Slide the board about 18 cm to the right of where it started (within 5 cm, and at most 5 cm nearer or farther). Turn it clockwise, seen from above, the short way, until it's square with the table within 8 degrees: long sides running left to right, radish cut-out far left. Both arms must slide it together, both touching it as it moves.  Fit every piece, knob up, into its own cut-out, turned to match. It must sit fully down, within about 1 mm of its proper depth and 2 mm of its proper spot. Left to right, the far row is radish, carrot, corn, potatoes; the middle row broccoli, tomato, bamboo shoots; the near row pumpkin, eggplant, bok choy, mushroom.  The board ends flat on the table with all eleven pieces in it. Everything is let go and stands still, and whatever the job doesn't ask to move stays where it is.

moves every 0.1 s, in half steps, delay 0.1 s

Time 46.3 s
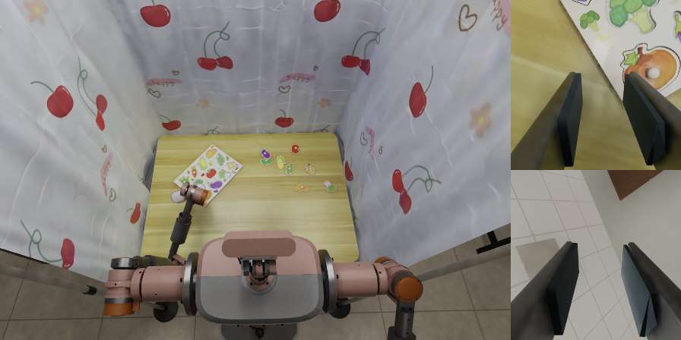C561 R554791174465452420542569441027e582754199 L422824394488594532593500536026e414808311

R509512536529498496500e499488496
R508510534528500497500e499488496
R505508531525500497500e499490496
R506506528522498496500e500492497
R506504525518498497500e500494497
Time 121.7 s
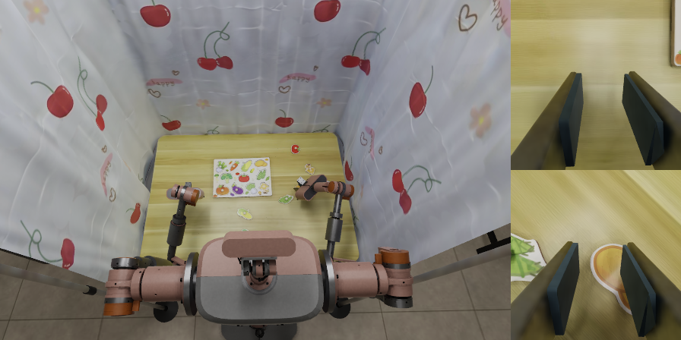C561 R551836411465584541572496569027e574807305 L422824395499594534600501502025e414809309

R534494500504530509500e501506467
R527494500503524508500e501504474
R516498498501514504500e501502484
R507500500e501500494
hold
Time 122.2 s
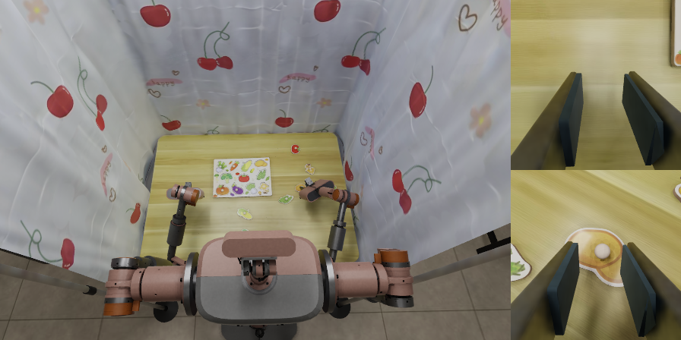C561 R558835411469581550585500552027e574808298 L422824395499594534600501502025e414809309

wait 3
R497514510e498500501
R486538528e496498508
R484544529e494496509
R491524514e496498505
R497506502
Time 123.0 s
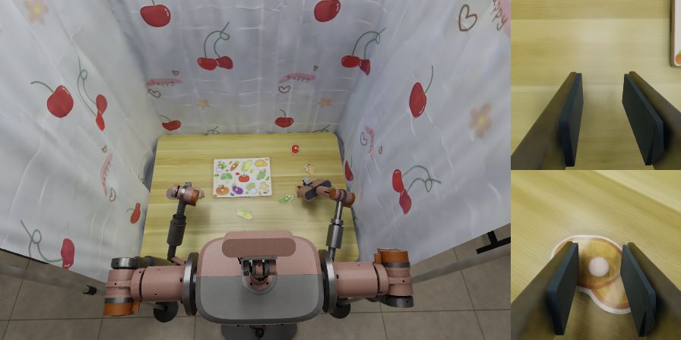C561 R556841415469581550586501551027e573808299 L422824395499594534600501502025e414809309

hold
hold
hold
R500500500502498499483
R500500500502498499483
R500500500500500500494
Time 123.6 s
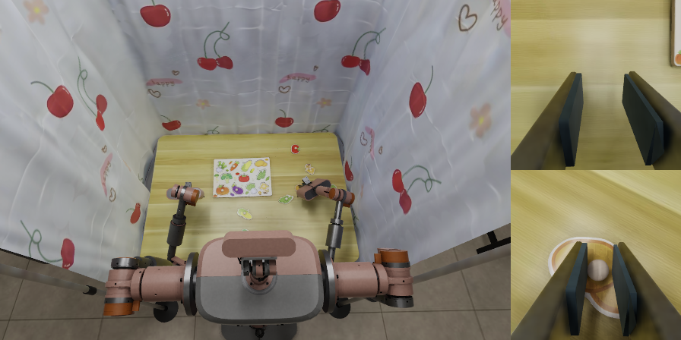C561 R556841415470581551586500551014e573808300 L422824395499594534600501502025e414809309

hold
hold
hold
R500500500500500500507
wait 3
R501486502e499498506
R501462502e498496514
R501456502e497496517
R501476502e499498508
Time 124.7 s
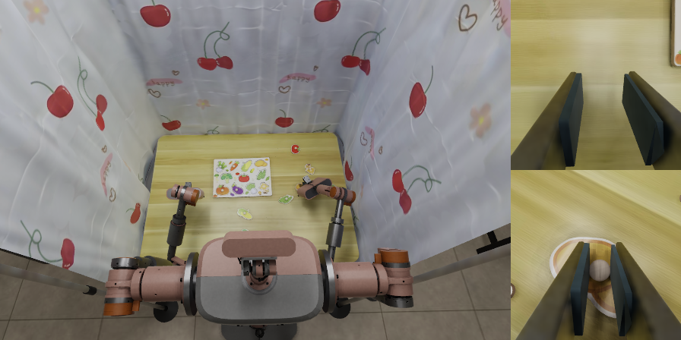C561 R556837415469581550586500552013e573808301 L422824395499594534600501502025e414809309

R500494500
hold
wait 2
R489498508e500498507
R456494528501498504500e499496526
R412488549503494508500e499490546
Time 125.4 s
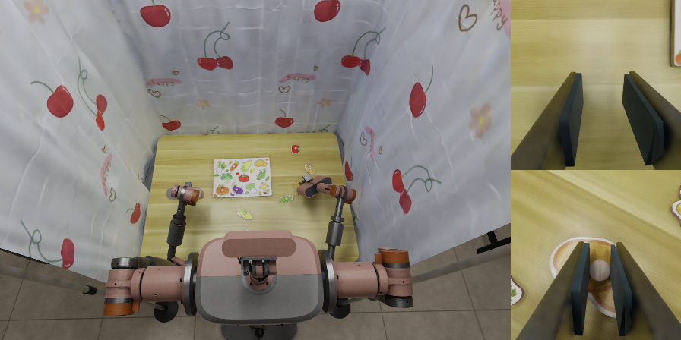C561 R554835417469581551586500551013e573807304 L422824395499594534600501502025e414809309

R379482564502492509500e498482566
R359482571500490507500e497474584
R356488571501490504500e499466593
R364494568500494500500e500460594
R386504564499498496500e501454596
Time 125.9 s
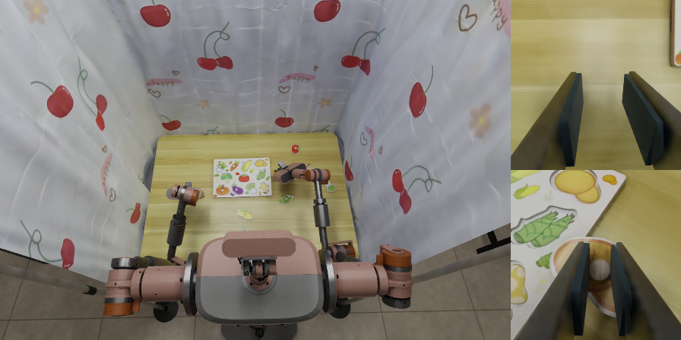C561 R522831433461578549583506556013e572801322 L422824395499594534600501502025e414809309

R413510561501500492500e501450589
R443514557502502489500e501450579
R471516551500506490500e501454566
R489512543501506492500e501462549
R498506528502504493500e500476530
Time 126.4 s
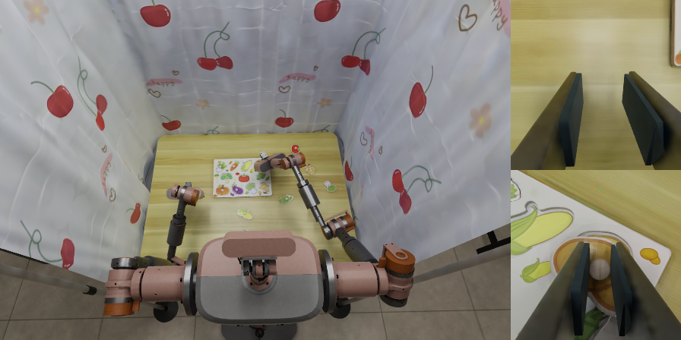C561 R504834448467580550585502553013e573790341 L422824395499594534600501502025e414809309

R501502512e499490513
hold
hold
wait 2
R498508501e497498500
R498522501500500497500e494498499
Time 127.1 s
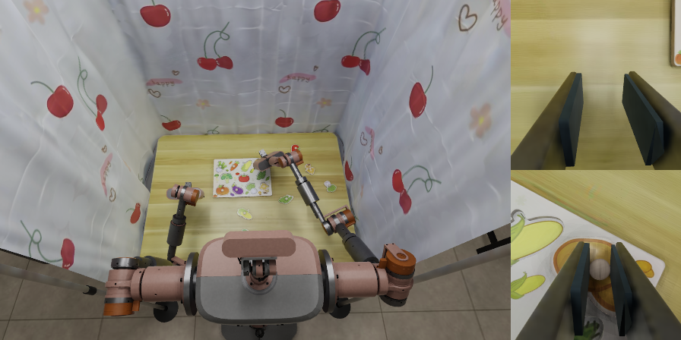C561 R504835450470580551586500551013e573787345 L422824395499594534600501502025e414809309

R498526501e493498498
R499514498e494500499
R499504498
hold
hold
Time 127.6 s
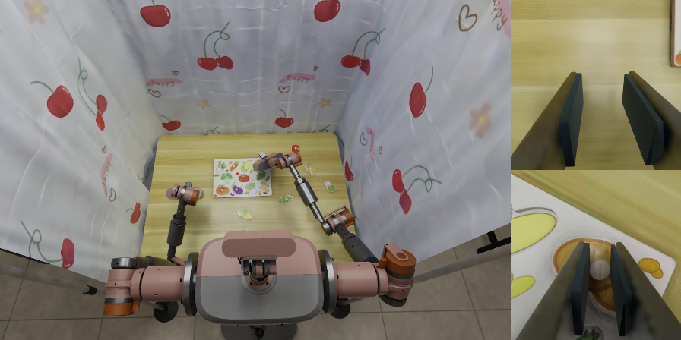C561 R504839451471581551586499551013e572787344 L422824395499594534600501502025e414809309

hold
hold
R500502500e499500498
R500508500e498502497
R500508500e498504494
R500504500e499504496
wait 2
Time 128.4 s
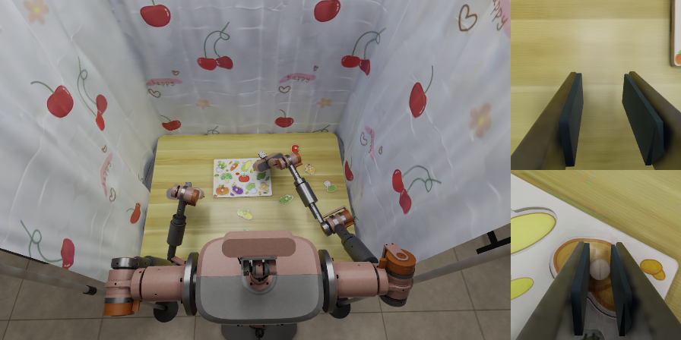C561 R504840451471581551586499551013e571787344 L422824395499594534600501502025e414809309

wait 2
Re500504497
R500500500501500502500e498504494
R500498500e498504494
Re500502497
hold
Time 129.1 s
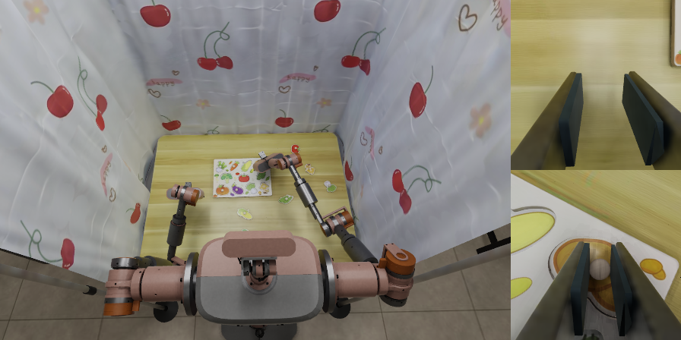C561 R504840451470580552586499551013e571788343 L422824395499594534600501502025e414809309

hold
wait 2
R500500500502500499514
R500500500502500499514
hold
hold
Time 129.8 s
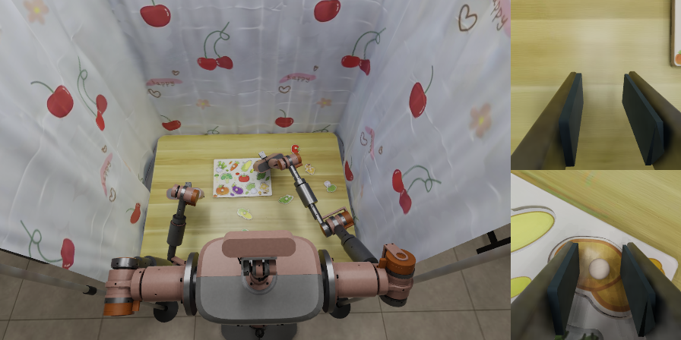C561 R504840451470580552586498551026e571788343 L422824395499594534600501502025e414809309

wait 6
R500486500e500498503
R501462502e500494507
R501456502e500494507
R500474503e501496504
R501494502
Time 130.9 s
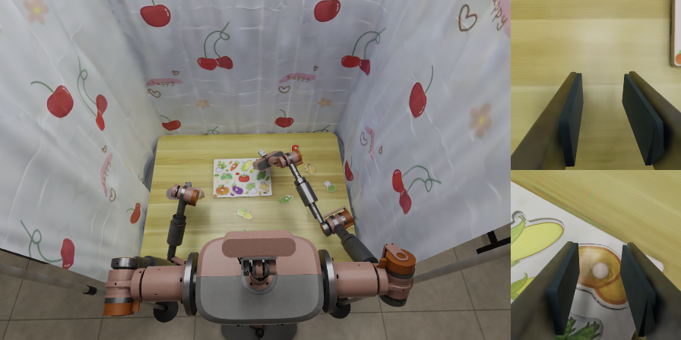C561 R504834451470580552586498552026e571787344 L422824395499594534600501502025e414809309

hold
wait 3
R505500504500504500500e500500500
R523506511499514498500e501500502
R545510521499526498500e502498503
R567514530499534498500e504500502
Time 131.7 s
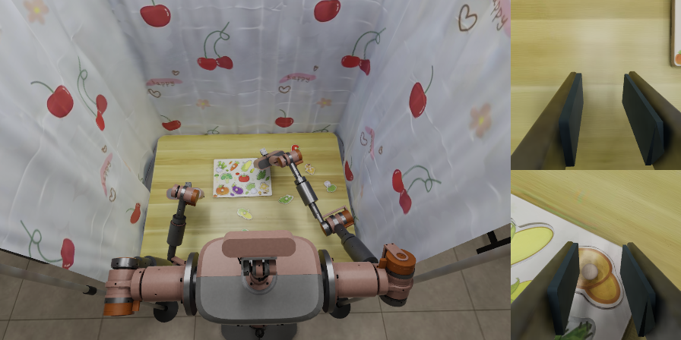C561 R507834452475580554589498545026e571787344 L422824395499594534600501502025e414809309

R583514536502542499500e504500502
R594510537504550499500e505498504
R602506537506552498500e506498505
R603502536509550498500e506496505
R599496534512546499500e506498505
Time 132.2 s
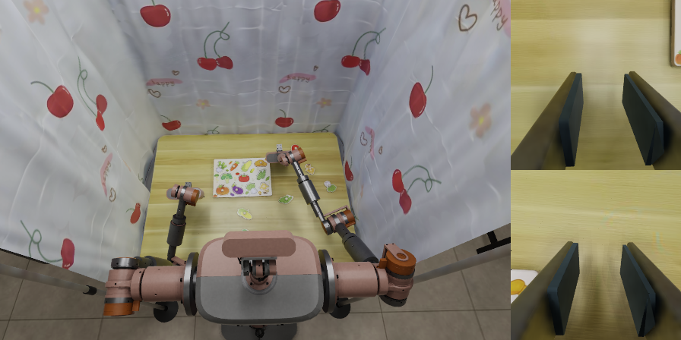C561 R531837462500579562600498502026e572787345 L422824395499594534600501502025e414809309

R590492528513542498500e505498504
R575490522513536501500e504498502
R556492516510526500500e504500502
R534494510506514498500e501500502
R512498503e500500500
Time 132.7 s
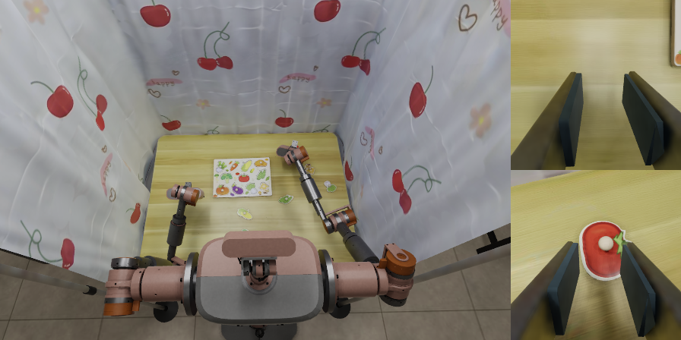C561 R550835468521572566595500469026e573786346 L422824395499594534600501502025e414809309

hold
hold
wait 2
R502508509e499494506
R505526526e499482518
R509538536e496472528
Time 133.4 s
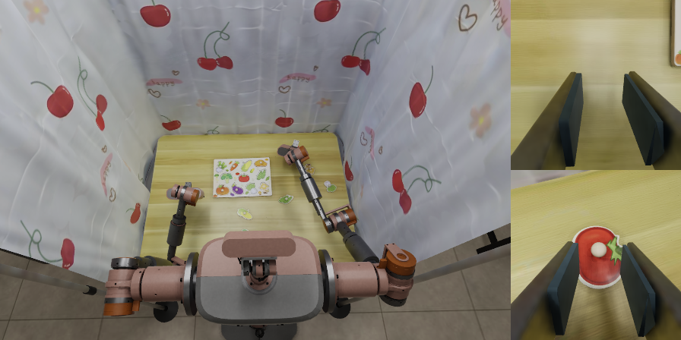C561 R552837469522572566595500468026e573785347 L422824395499594534600501502025e414809309

R507534527e497476522
R504514512e500490510
hold
hold
hold
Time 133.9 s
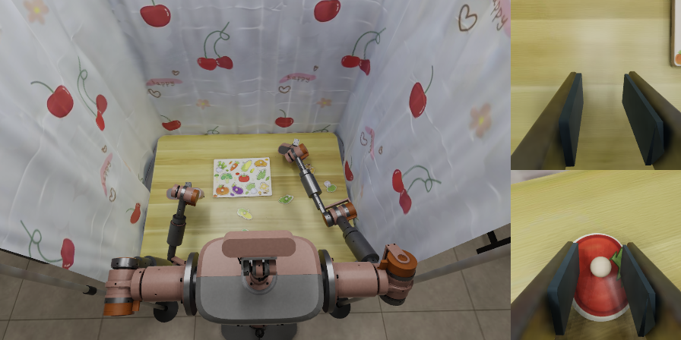C561 R553841474522572566595500468026e573781351 L422824395499594534600501502025e414809309

hold
R500500500501500502483
R500500500501500502483
R499500498500500500495
hold
hold
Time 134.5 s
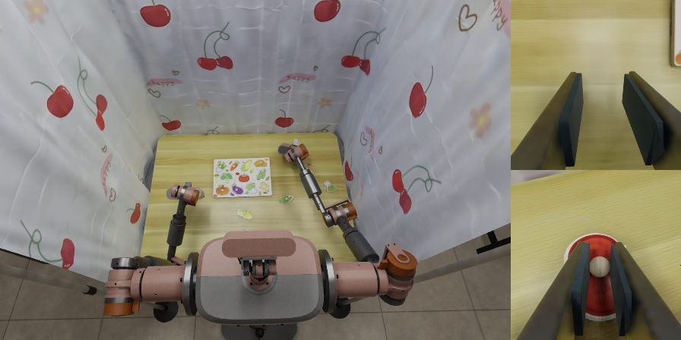C561 R553841474522571566595501468013e573781351 L422824395499594534600501502025e414809309

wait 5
R500482500e503500500
R501448502e503500500
R498438501e500500500
R498466501e500500500
R500492500
hold
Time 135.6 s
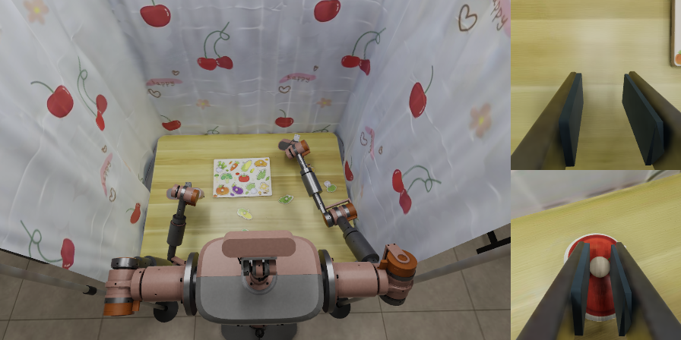C561 R552832474522571567595501468013e573781351 L422824395499594534600501502025e414809309

hold
hold
hold
R496500498499498498500e500500500
R488500494494494499500e500500500
R476500488490486500500e500500500
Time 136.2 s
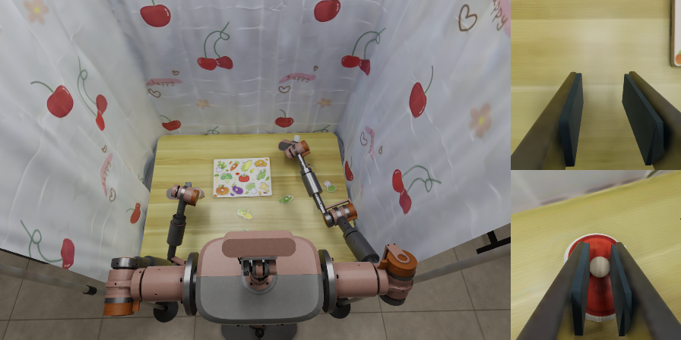C561 R552833474522572566595500469013e573781351 L422824395499594534600501502025e414809309

R463500480487480499500e502502499
R453498473484474499500e502502499
R446494467483468500500e500502497
R438490463483464500500e500502497
R433488460484460502500e500502500
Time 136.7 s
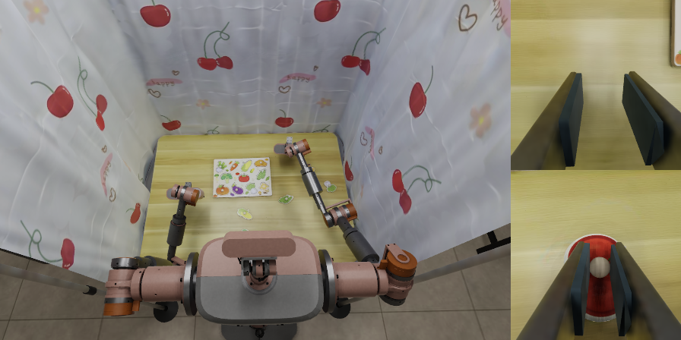C561 R542832468510579560599495490013e573781351 L422824395499594534600501502025e414809309

R432484458485458503500e502502499
R432480458488458504500e500500500
R435476458491458504500e500500500
R443476460492460503500e500502500
R452480465495466504500e500502500
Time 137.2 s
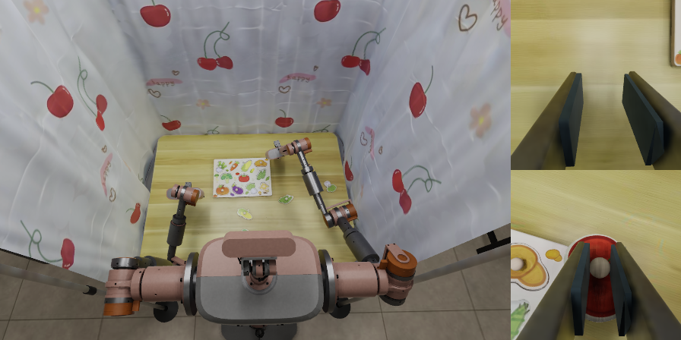C561 R523827456485587547594498534013e573782350 L422824395499594534600501502025e414809309

R464484474497476502500e502502499
R478488484498486501500e500500500
R494494495e502502499
hold
hold
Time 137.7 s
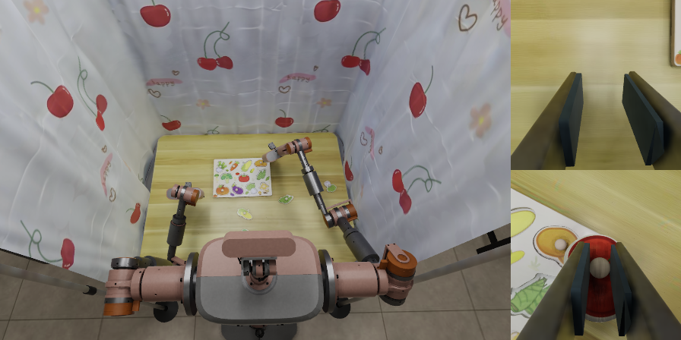C561 R517824451477588542587500549013e574782350 L422824395499594534600501502025e414809309

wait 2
R496502498500498500500e500502497
R483508490500490503500e499504496
R466518480500478503500e498506494
R453524473499470506500e497506492
R444528464499462506500e497508492
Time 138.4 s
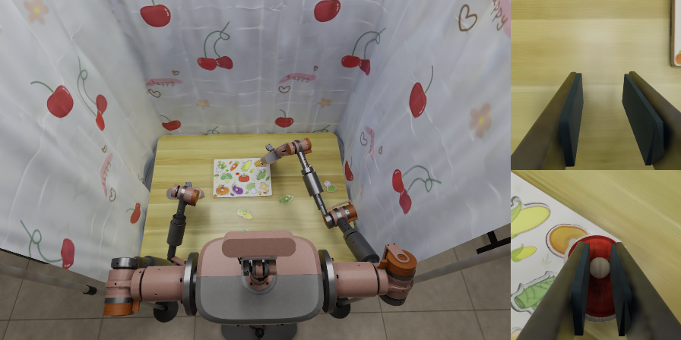C561 R512826448470587540581501559013e573783350 L422824395499594534600501502025e414809309

R435528458502458509500e496508491
R430526455501456512500e497510490
R430524452502456513500e496510488
R434520454506458515500e498512487
R438518456509462516500e498512487
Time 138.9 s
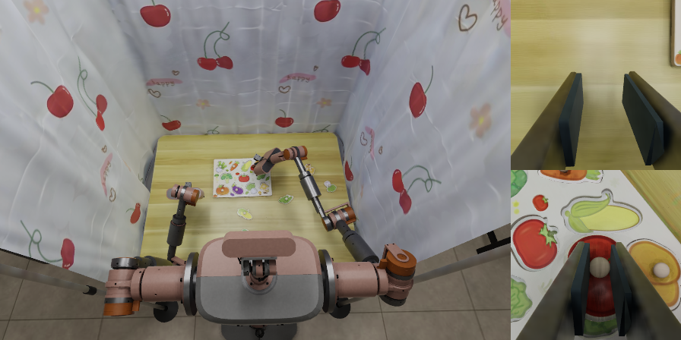C561 R495832437449582526550504587013e572784348 L422824395499594534600501502025e414809309

R446514460509468516500e498510487
R455510466508472514500e497508490
R463506473507478512500e497506492
R473504480505486511500e498504494
R485502489504492505500e499504496
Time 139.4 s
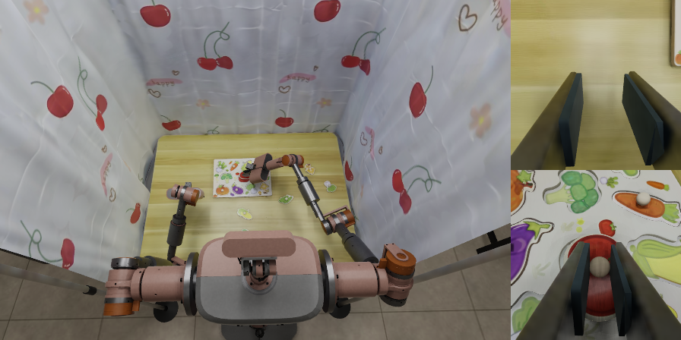C561 R482835429434573517524500597013e572787345 L422824395499594534600501502025e414809309

R495502496e497500500
hold
hold
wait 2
R500508500498502501500e499502496
R501520502500506503500e498508491
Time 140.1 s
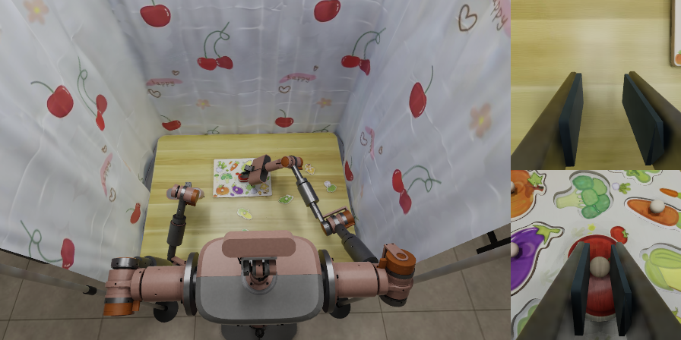C561 R481835427432572515522500598013e572787344 L422824395499594534600501502025e414809309

R502522503500506503500e499508488
R502514499e499504496
R500504500
hold
hold
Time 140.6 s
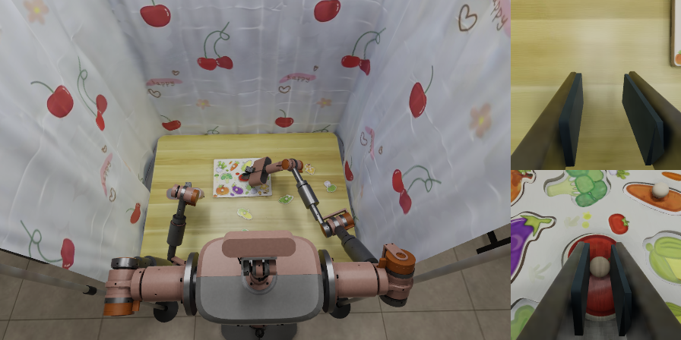C561 R481839428432571517525501597013e571788343 L422824395499594534600501502025e414809309

hold
R500502500e498500501
R498502497500498500500e494500499
R496502495e494498499
R498502497e497500500
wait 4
R500502500e498498501
R500506500e497500500
R503508500e497500500
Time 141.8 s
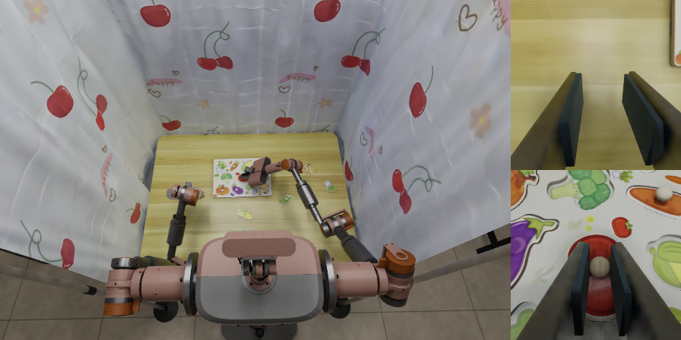C561 R481839427432571517524500597013e571788342 L422824395499594534600501502025e414809309

R503504500e499500498
hold
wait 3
Re498498501
R501498502499498498500e498496504
R503496500e496494505
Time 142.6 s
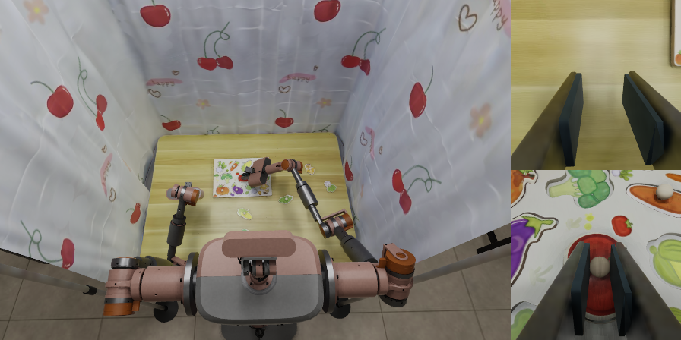C561 R481840427431571516524501597013e570788342 L422824395499594534600501502025e414809309

R502498499e498498501
hold
hold
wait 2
R500500500500498500514
R500500500500498500514
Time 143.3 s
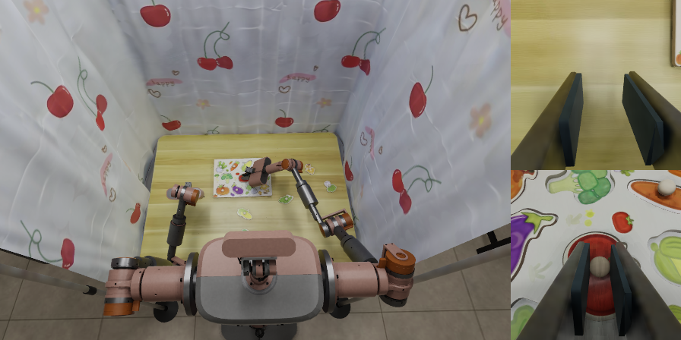C561 R481840427432572515523501597017e570788343 L422824395499594534600501502025e414809309

hold
hold
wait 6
R500464503e501498504
R500396503e502490513
R501380502e505488516
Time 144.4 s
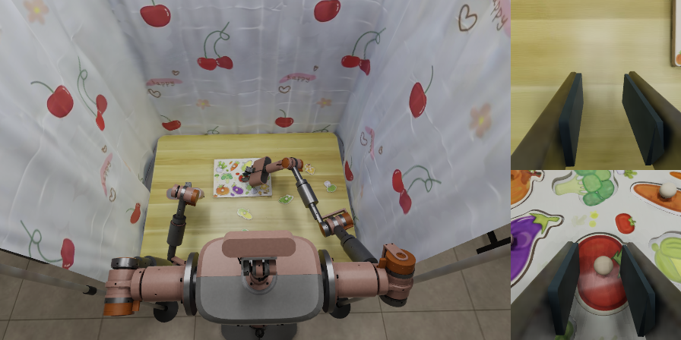C561 R482835427432572514522502598026e570787343 L422824395499594534600501502025e414809309

R502436503e503494510
R501486502
hold
hold
hold
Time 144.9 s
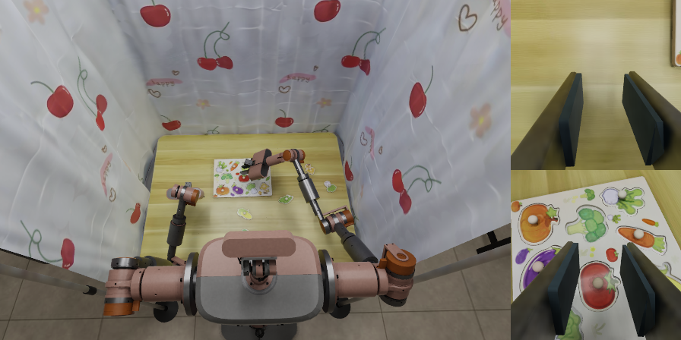C561 R481822427431571515522501598026e571786345 L422824395499594534600501502025e414809309

R503504498499502498500e500504497
R512514489496508495500e502512486
R523526478494514492500e503526470
R536534468492522489500e502536456
R548542460489530485500e503544440
R561542455491536484500e504548430
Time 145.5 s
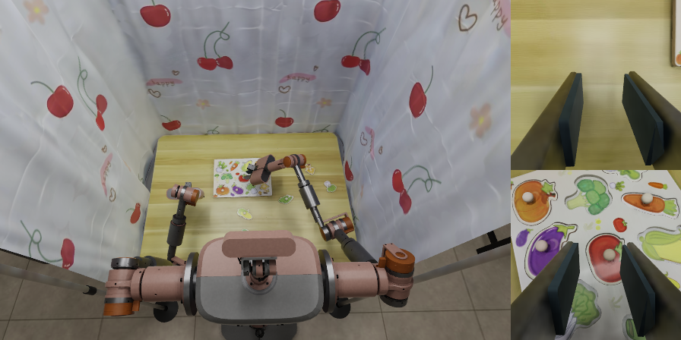C561 R487828422439577519536505593026e571792338 L422824395499594534600501502025e414809309

R573538451491544484500e505550419
R585534447491550484500e506548414
R595526447494554485500e507544408
R601514445496558488500e507540405
R605504443498558491500e507532405
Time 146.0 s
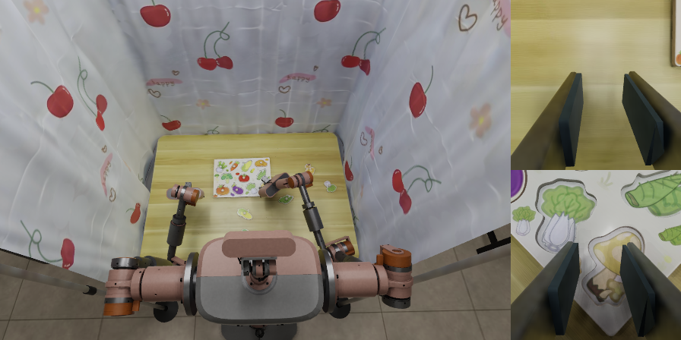C561 R509837410463586535575505566026e572803317 L422824395499594534600501502025e414809309

R602496443500556493500e505526409
R594492449501552494500e505518419
R580488456503544498500e506514434
R560488463503532498500e505508449
R535494477502518499500e502504469
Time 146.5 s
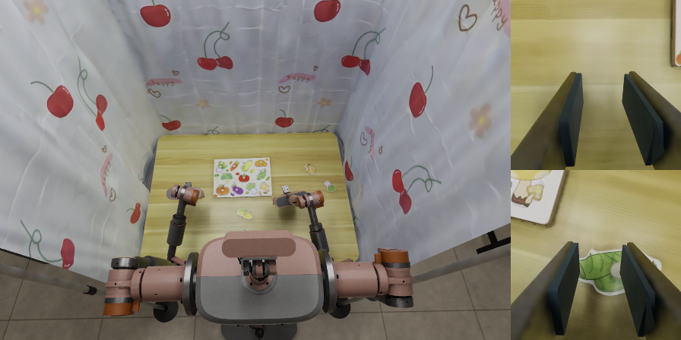C561 R533835397487587547597501525026e574809298 L422824395499594534600501502025e414809309

R513498491500508500500e501502487
R503500498
hold
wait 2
R497514510e502500499
R493544525e503500500
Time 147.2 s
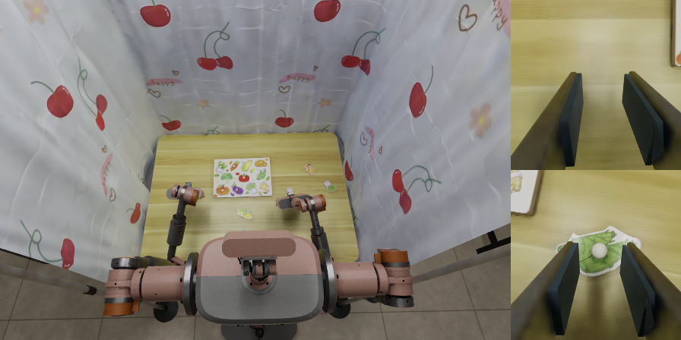C561 R536835396490587548598500519026e574809294 L422824395499594534600501502025e414809309

R493552525e502500499
R498528511e502500499
R501506502
R500502500
hold
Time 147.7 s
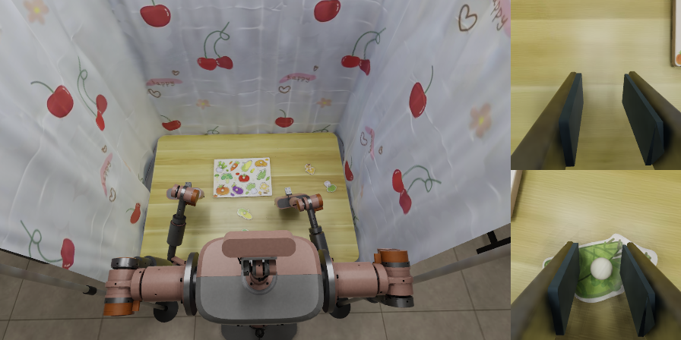C561 R536842399490587548598500519026e574809295 L422824395499594534600501502025e414809309

hold
R500500500500498500483
R500500500500498500483
R500500500500500500495
hold
hold
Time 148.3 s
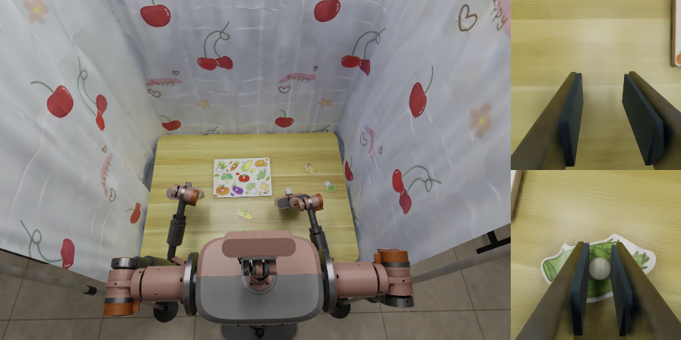C561 R536842399490587548598500519013e574809295 L422824395499594534600501502025e414809309

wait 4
R500500500500500500507
R500482500e496498505
R500448500e487494519
R501438502e486494525
R500464503e493496515
R500490503
hold
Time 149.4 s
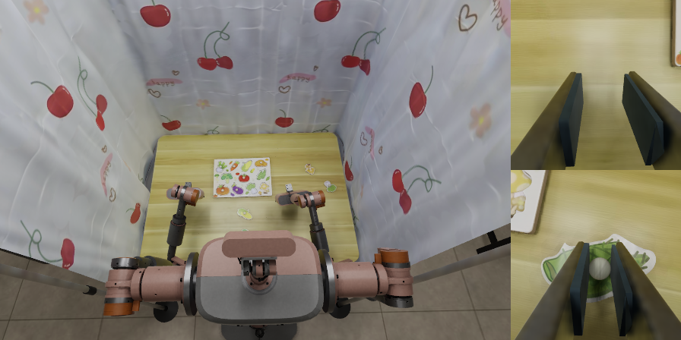C561 R536833399490587548598501519013e573808299 L422824395499594534600501502025e414809309

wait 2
R493502508500496500500e499498508
R473506525500486500500e500496527
R450512544499474498500e501490552
R432514562499466498500e500484574
R423514574500460500500e502476590
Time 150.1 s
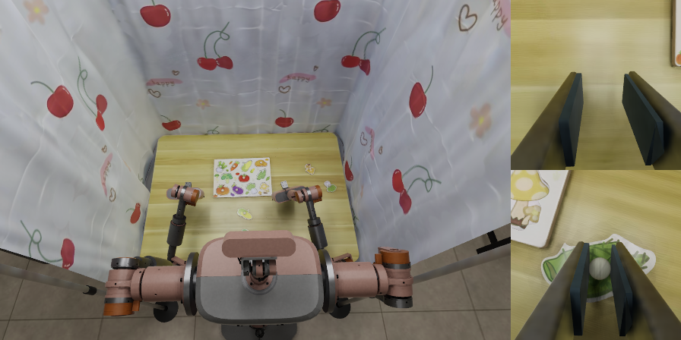C561 R529835405485588545595500532013e572807306 L422824395499594534600501502025e414809309

R420510581500458500500e502468598
R428506580500460500500e500460602
R438500578500462500500e502454598
R449498569500468500500e502452588
R462492563501476502500e502454573
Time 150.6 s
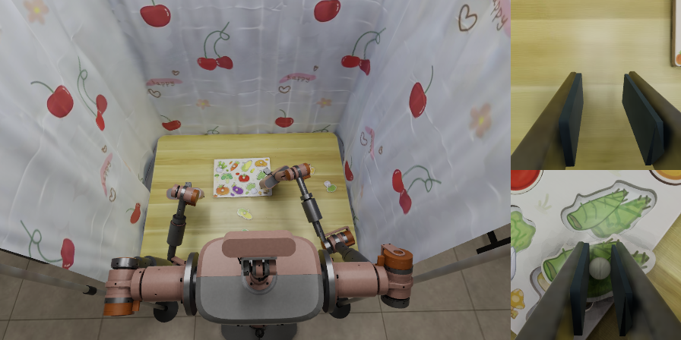C561 R509837425469588537576500565013e573798329 L422824395499594534600501502025e414809309

R475488551501482502500e500464554
R487494529500490500500e499476533
R497496512e501492512
hold
hold
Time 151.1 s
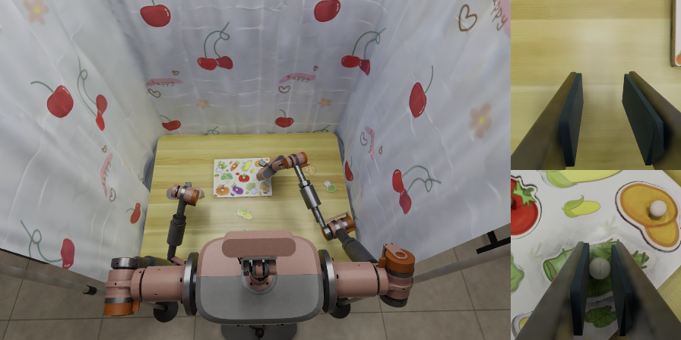C561 R505836433465587534568499573013e573791340 L422824395499594534600501502025e414809309

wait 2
R499508498e502502499
R500522497e504502499
R500524497499498498500e503502500
R502514499e501498502
hold
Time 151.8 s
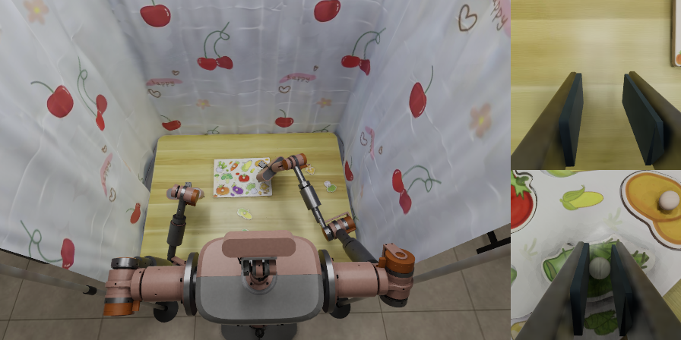C561 R505839433465588533567499574013e573791340 L422824395499594534600501502025e414809309

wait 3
Re500500500
R500500503502502499500e503500500
R501500504e503502500
Re502502499
hold
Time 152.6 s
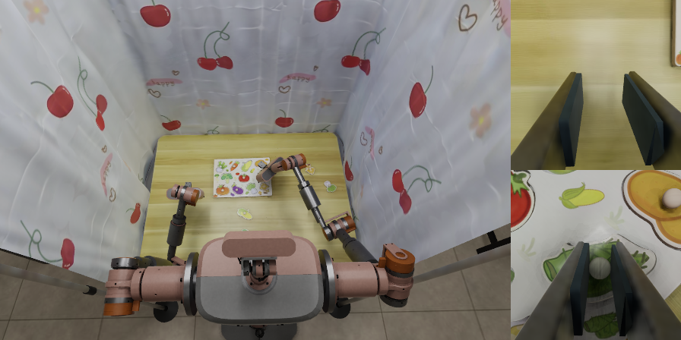C561 R504840433465588533568499574013e573791340 L422824395499594534600501502025e414809309

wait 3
Re502502499
R501498502501498502500e503500500
R502498503e501500502
Re500498503
hold
hold
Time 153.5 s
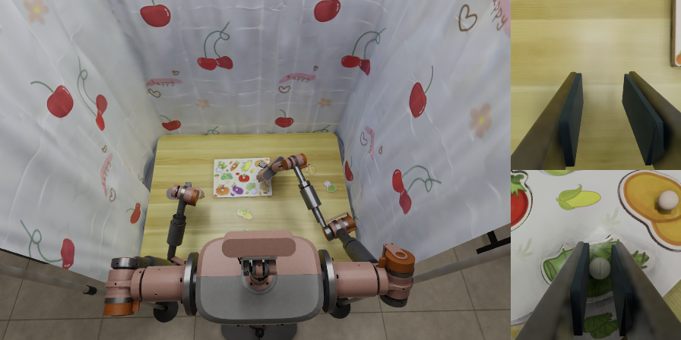C561 R505839434465587534567499574013e574791340 L422824395499594534600501502025e414809309

hold
hold
R500504497e500500500
R499508496497502500500e502502499
R498508494e500500500
R499504496e502502499
R500500500
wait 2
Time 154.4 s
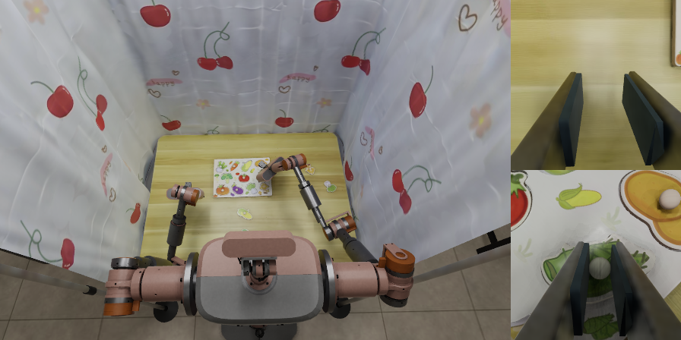C561 R505840434465587534568499574013e574791340 L422824395499594534600501502025e414809309

hold
R500500497e502502499
Re502500499
R502498499e500500500
Re500500500
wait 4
R500500500500498500514
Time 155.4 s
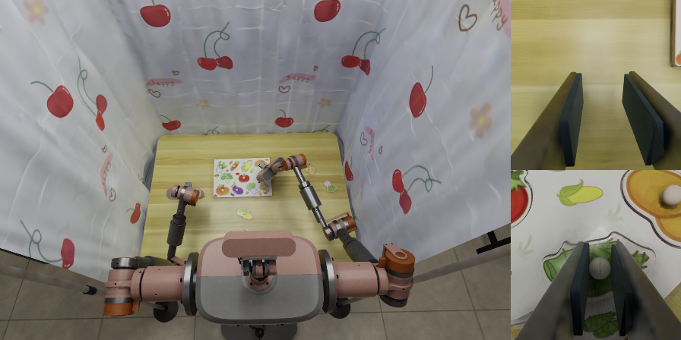C561 R505840433465588533568499574013e574791340 L422824395499594534600501502025e414809309

R500500500500498500514
hold
hold
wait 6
R500488500e500498503
R501462502e500492510
